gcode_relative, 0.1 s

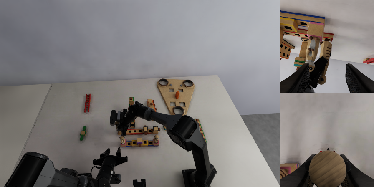R 284 99 92, 1 50 -87, 100 -2 0, 30. L 136 114 118, 80 -7 -60, -1 99 -13, 50. Camera -96 -35 887, 62 0 -79, -3 -100 -3

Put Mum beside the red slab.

T1 G91 G1 X-1.2 Y-1.8 Z-2.9 A-0.3 B0.5 C0.3 S0.0
T2 G91 G1 X0.0 Y0.0 Z0.0 A0.0 B0.0 C0.0 S49.2
